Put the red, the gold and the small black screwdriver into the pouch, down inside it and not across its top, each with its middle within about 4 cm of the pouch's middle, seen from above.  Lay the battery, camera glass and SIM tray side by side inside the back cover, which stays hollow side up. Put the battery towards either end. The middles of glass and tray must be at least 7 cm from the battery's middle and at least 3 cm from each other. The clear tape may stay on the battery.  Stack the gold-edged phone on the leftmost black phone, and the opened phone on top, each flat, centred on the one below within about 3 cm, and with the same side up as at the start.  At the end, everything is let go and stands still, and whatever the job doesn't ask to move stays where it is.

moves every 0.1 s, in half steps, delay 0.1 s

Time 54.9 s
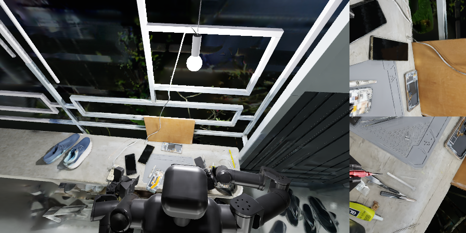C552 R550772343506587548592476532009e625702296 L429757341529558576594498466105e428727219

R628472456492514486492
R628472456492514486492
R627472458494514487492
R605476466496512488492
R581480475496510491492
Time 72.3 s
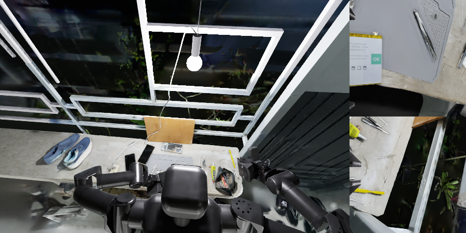C552 R606747357481571568596500527017e633667246 L485790330551585514522503403102e385707304

L530546509
L517544506
L508528502502500501496
L503514499
L498506499500500500471
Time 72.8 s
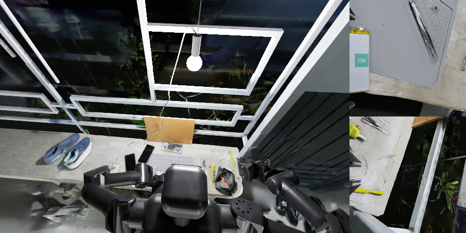C552 R606747357481571568596500527017e633667246 L490798332551585514522503403101e390714308

L500504500500500500472
L500504500500500500480
L497502498500500500485
L497500498500500500485
L497502498499500502485
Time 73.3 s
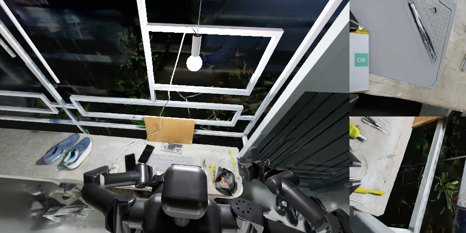C552 R606747357481571568596500527017e633667246 L490798332552584515522504403088e390714308

L499502497
hold
hold
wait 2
L498472499
L499440502
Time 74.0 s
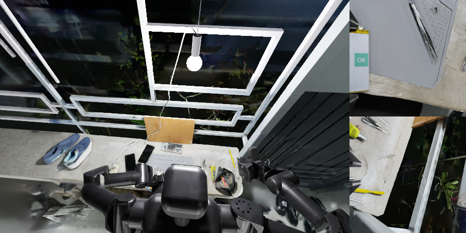C552 R606747357481571568596500527017e633667246 L490798331551585514522503403088e390713308

L502426546502480497490
L500434580502460497490
L494462602503446499490
L494484609503442499490
L491498607501440498490
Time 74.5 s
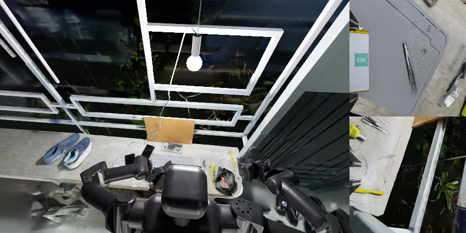C552 R606747357481571568596500527017e633667246 L489786345545585527550502413088e391712311

L491500607501440498490
L490502604499440497490
L490502604499440497490
L487502605500440500490
L490502604501440498490
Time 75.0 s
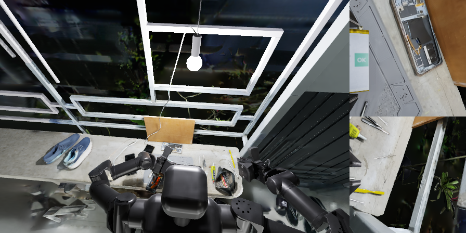C552 R606747357481571568596500527017e633667246 L486786371525585546587501452088e398719315

L492502586501450498490
L490502569500460500490
L495500539500478500490
L497496517501492498490
L499496506
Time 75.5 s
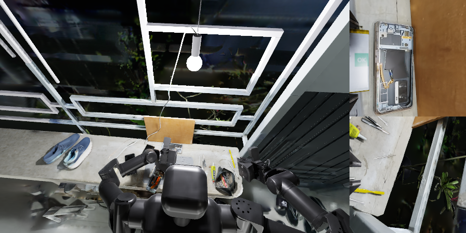C552 R606747357481571568596500527017e633667246 L485787387509585552598501483088e408725319

L500496504
L501496503
L501496503
hold
hold
hold
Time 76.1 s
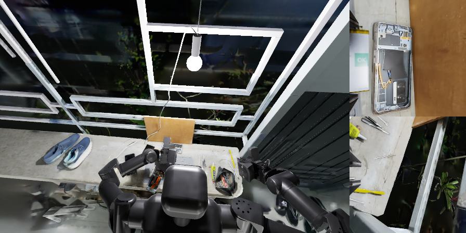C552 R606747357481571568596500527017e633667246 L485787387509585552599500483088e408724320

L498500529
L496500556500502500490
L494498583
L492498594502502501490
L493514580
L492532563
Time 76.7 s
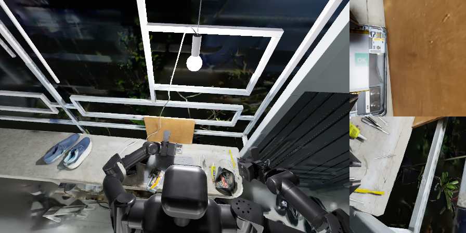C552 R606747357481571568596500527017e633667246 L485787403511585552598499481088e413722326

L495544527
L495540509
L498526499500500500515
L502514497500500500515
L501504498500500500512
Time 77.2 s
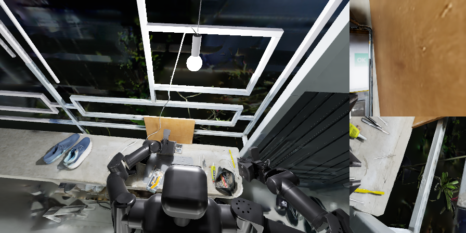C552 R606747357481571568596500527017e633667246 L484795409510584553598500482093e418723328

L501504498499500502505
hold
hold
hold
hold
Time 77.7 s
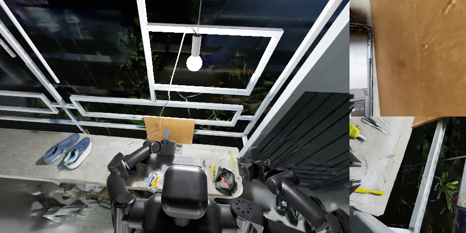C552 R606747357481571568596500527017e633667246 L484795409510585552598500482102e418723328

L500474500
L501450498
L476446478496504500500
L449460450490508501500
L421482433483508504500
L418498424482510503500
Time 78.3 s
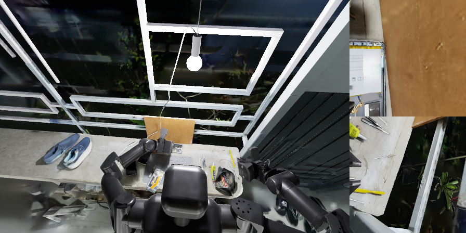C552 R606747357481571568596500527017e633667246 L476786402510588547598500478102e410718326

L402508430480512506495
L399508436475514506495
L392506462474514508493
L384506483476514509500
L400506502480510509500
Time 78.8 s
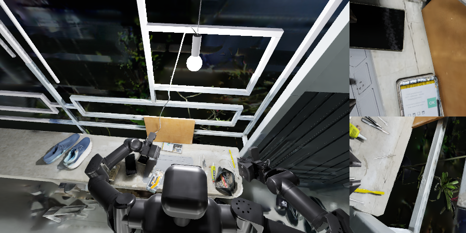C552 R606747357481571568596500527017e633667246 L451788386510596525594499466096e396710320

L422504509486506508500
L465502507493504503500
L488500504
hold
hold
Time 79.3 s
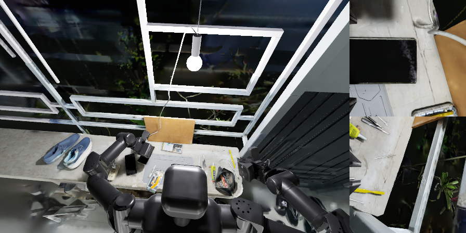C552 R606747357481571568596500527017e633667246 L438789387507598517592500462095e396706322

hold
L505522508
L509542515497498501500
L508546510
L501542506
L497526501500498500493
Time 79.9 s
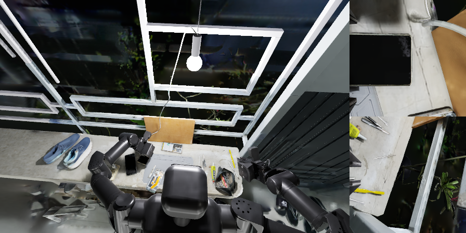C552 R606747357481571568596500527017e633667246 L440796390507598516593500462095e400708324

L499514497500498500493
L501506498500500500469
L500506500500500500472
L501504498500500500481
L501504498500500500487
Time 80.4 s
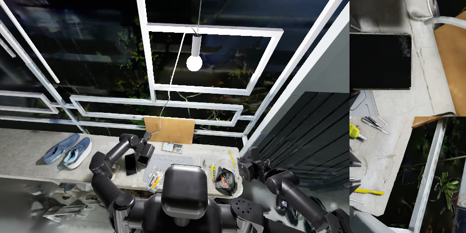C552 R606747357481571568596500527017e633667246 L440798390507598516593500463076e400709324

L501504498500500500487
L499504497500500500487
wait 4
L496484495
L494464491
L480440479502488501490
L470424465503478499490
L452454445501462498490
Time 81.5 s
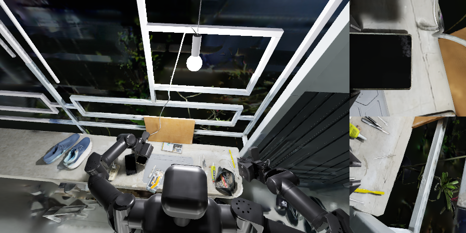C552 R606747357481571568596500527017e633667246 L437790386505599516595501468076e395707320

L445484436501450498490
L442504427500444500490
L445502429500444500490
L458502439498456499490
L467502451498466499490
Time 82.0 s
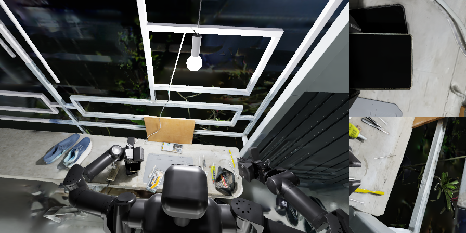C552 R606747357481571568596500527017e633667246 L422786370497598518599500514076e381700301

L483502473500482500490
L495500490
L502500497
hold
hold
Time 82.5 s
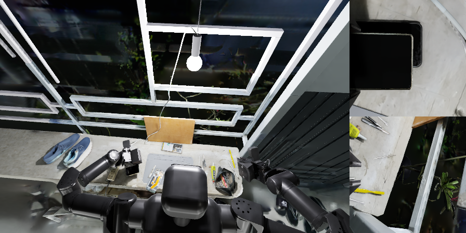C552 R606747357481571568596500527017e633667246 L419787366496598517597500525076e378696296

L475500499
L453502497
L448518508
L463534517
L483538516
L491536511
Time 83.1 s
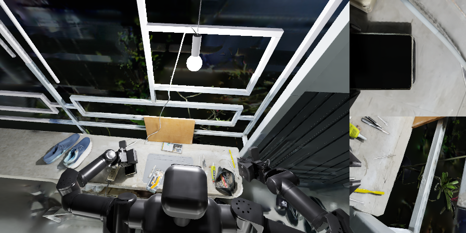C552 R606747357481571568596500527017e633667246 L411791367495598517597500525076e378696295

L499522506498500499517
L499510502500500500517
L499502502500500500514
L501500498500500500505
hold
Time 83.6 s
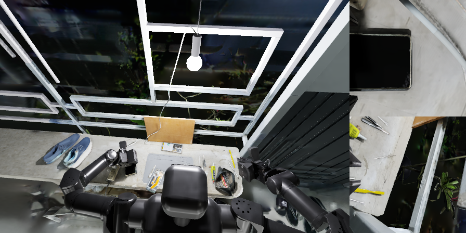C552 R606747357481571568596500527017e633667246 L410795369495598517597500525091e379698297

hold
hold
hold
L502476489
L504450482
L539452463500514500500
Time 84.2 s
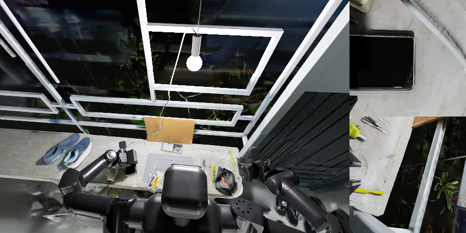C552 R606747357481571568596500527017e633667246 L410792367495599516597500526091e378697296

L575464447501528498500
L604488430499540497500
L610504424500544500500
L619510421498546499500
L618508422498546499500
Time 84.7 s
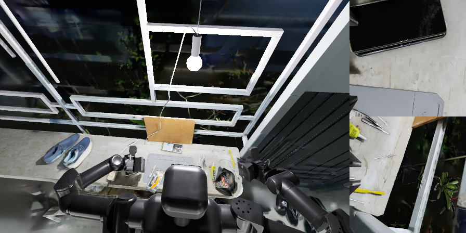C552 R606747357481571568596500527017e633667246 L430787352500598517600501498091e377694294

L616508426500546500500
L614508425499546497500
L593508437499538497500
L569506453500528500500
L535502477500514500500
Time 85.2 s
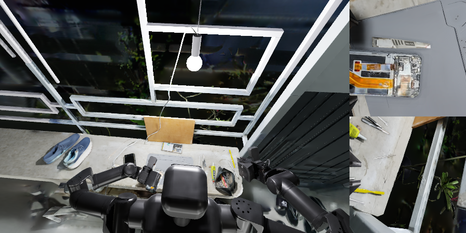C552 R606747357481571568596500527017e633667246 L456789335506599516592500462091e382705299

L514500492
hold
hold
L504522509
L507542516503498499500
L504546509
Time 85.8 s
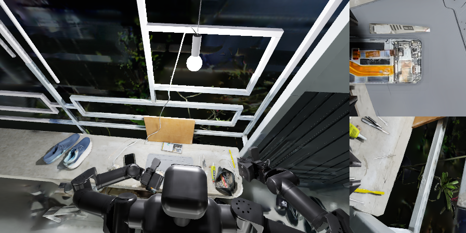C552 R606747357481571568596500527017e633667246 L460792335507598516591500458091e384709300

L503540502
L502526501500500500495
L501514498500500500495
L500506500500500500470
L503504499498500499473
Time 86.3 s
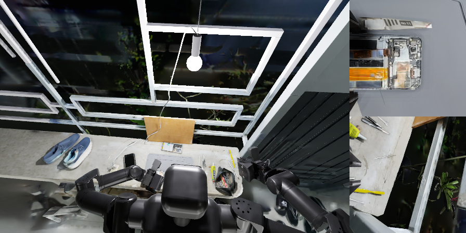C552 R606747357481571568596500527017e633667246 L460798336507598517591501459085e386712301

L502502501498500499481
L504500498498500499485
L504498498498500499485
L502500497498500499485
hold
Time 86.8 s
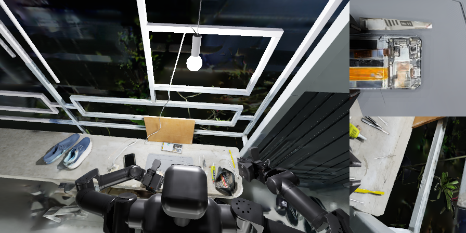C552 R606747357481571568596500527017e633667246 L460798335507598516591500459076e385712301

hold
L497472501
L493442503500498500490
L461438533503482499490
L430452553504468498490
L404470568504460500490
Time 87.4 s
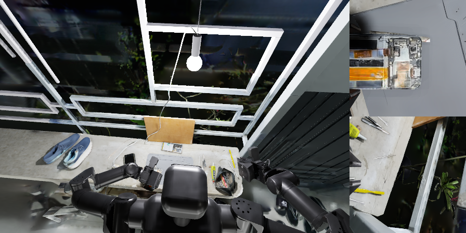C552 R606747357481571568596500527017e633667246 L455789338506599516594499467076e382706299

L400482568502458501490
L396488570502458501490
L395488572502456501490
L396486570502456501490
L397486568502458501490
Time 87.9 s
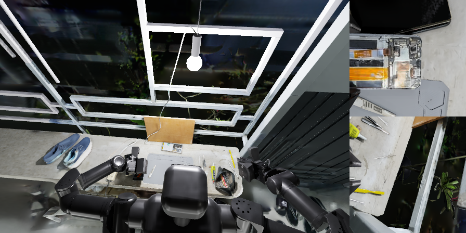C552 R606747357481571568596500527017e633667246 L430785353500599517600500504076e377694293

L419488556502468501490
L438490544502474501490
L469494523503486499490
L488496512
hold
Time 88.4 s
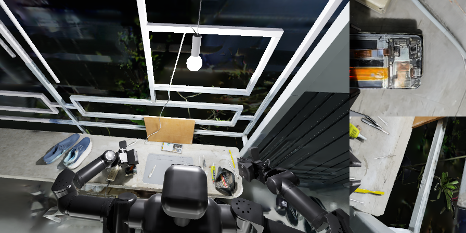C552 R606747357481571568596500527017e633667246 L414784363496598517597500526076e376691293

hold
hold
L498504503
L496510507
L488526509
L482538510
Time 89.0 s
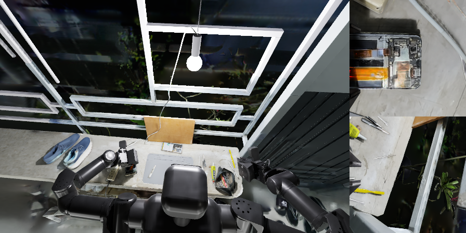C552 R606747357481571568596500527017e633667246 L414785365496598518597499526076e376692293

L482538506
L489530503
L494518501497500501515
L497508498497502501515
L498502499499500502513
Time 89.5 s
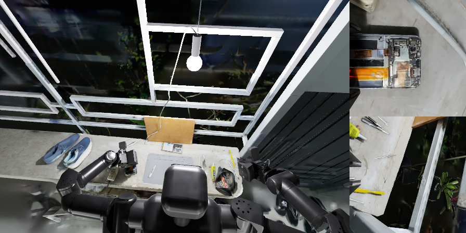C552 R606747357481571568596500527017e633667246 L411792366496598517597500525082e377695295

L499500502500500500505
hold
hold
hold
hold
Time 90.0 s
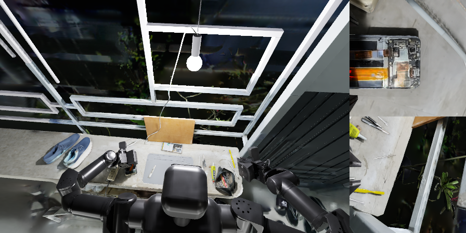C552 R606747357481571568596500527017e633667246 L411792366496598517597500525090e377695294

L506480494
L512460491502498501500
L517438484511498505500
L519426477518500504500
L512418461534502509500
L507416455550504514500
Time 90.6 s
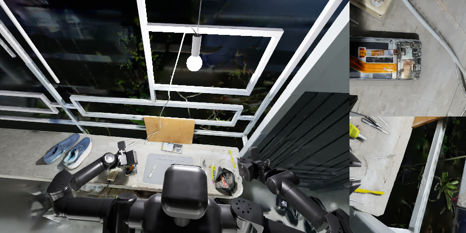C552 R606747357481571568596500527017e633667246 L413778363491596528596501527090e375685288

L509420440551506512500
L511424436548504510500
L507438446539500510500
L509458454527500505500
L502482473512500503500
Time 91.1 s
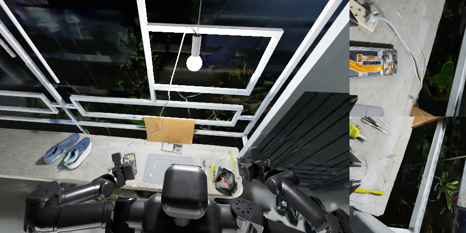C552 R606747357481571568596500527017e633667246 L413758353482572567597500525090e375662271

L499500486
hold
hold
hold
hold
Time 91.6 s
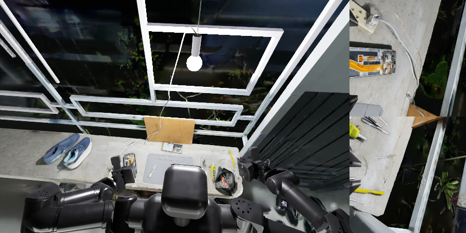C552 R606747357481571568596500527017e633667246 L413756351482570569597500526090e375660270

hold
hold
hold
hold
hold
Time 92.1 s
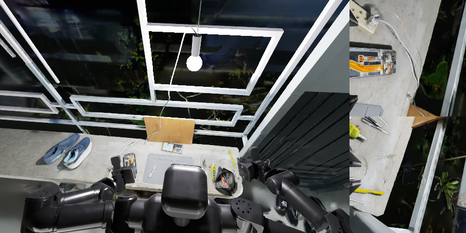C552 R606747357481571568596500527017e633667246 L413756351482570569597500526090e375660270

hold
hold
hold
hold
hold
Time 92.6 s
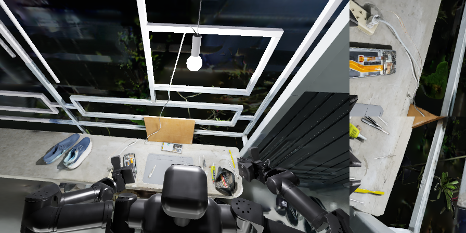C552 R606747357481571568596500527017e633667246 L413756351482570569597500526090e375660270

done
